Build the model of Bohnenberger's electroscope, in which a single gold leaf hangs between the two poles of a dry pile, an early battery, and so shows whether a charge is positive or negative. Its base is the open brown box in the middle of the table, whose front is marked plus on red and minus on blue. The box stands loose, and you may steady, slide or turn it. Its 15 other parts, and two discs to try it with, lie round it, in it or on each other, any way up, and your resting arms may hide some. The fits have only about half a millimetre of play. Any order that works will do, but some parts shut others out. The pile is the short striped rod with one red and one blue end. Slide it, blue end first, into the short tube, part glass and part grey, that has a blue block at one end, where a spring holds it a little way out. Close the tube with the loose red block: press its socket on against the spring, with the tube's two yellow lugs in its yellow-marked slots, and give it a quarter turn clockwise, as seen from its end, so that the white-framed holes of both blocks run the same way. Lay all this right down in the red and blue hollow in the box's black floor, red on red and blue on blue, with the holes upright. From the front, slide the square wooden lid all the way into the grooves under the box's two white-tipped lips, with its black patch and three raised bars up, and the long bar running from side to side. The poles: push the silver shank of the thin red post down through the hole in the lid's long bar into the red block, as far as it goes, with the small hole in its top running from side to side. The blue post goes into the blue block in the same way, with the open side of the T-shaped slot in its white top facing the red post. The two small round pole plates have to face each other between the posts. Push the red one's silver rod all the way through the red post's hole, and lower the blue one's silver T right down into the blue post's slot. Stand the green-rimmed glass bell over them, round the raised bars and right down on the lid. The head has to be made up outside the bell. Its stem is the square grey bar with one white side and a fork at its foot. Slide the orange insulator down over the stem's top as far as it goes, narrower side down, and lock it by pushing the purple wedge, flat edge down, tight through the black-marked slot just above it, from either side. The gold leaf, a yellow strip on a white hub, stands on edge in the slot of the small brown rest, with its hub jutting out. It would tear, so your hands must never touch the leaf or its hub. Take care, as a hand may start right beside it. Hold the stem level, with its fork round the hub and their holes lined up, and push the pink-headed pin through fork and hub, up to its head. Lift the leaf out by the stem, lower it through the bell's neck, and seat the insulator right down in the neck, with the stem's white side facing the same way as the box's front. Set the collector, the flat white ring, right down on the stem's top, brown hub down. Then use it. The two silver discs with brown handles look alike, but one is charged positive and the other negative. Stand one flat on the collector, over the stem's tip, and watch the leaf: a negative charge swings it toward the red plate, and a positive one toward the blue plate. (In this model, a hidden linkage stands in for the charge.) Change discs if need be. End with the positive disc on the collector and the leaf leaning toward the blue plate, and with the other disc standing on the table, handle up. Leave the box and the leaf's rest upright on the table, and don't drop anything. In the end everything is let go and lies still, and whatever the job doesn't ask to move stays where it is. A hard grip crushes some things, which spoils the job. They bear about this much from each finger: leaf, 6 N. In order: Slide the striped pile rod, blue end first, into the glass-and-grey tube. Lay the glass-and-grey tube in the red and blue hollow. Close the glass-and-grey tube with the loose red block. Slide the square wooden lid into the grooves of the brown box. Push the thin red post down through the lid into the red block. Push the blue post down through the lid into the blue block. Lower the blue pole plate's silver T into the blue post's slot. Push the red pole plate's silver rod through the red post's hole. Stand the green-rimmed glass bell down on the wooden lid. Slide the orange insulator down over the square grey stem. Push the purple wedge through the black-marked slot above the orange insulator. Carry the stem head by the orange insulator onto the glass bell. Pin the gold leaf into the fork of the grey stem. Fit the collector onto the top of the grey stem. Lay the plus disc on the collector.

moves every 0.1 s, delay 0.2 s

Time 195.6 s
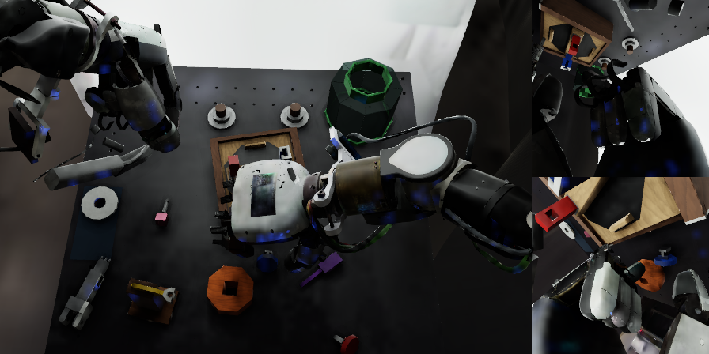C563 R499666308482579442597505477039 L473634334572561467492555583024

R499506499499499499500
R499506499
R499506499
R500506498
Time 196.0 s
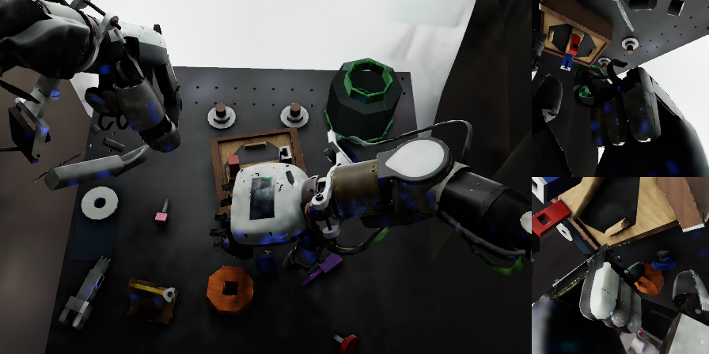C563 R499668308482579442597505477039 L473634334572561467492555583024

R500505499
R500506499
R500506500
R499504499
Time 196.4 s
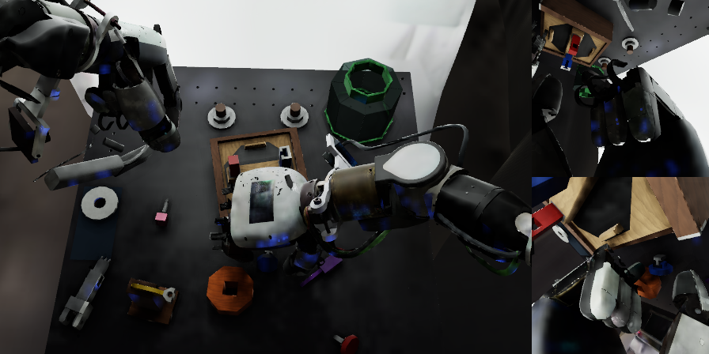C563 R499670308483579441597504478039 L473634334572561467492555583024

R499502499
hold
hold
hold
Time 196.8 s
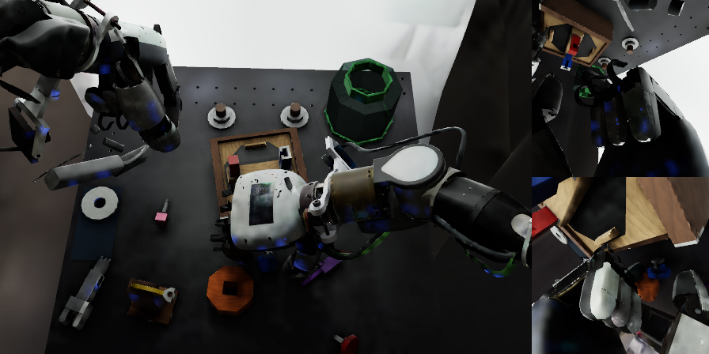C563 R499672308483579441597504478039 L473634334572561467492555583024

R500501500500500500496
hold
R500502500500500500492
R500502500500500500494
R500503500500500500494
R500503500
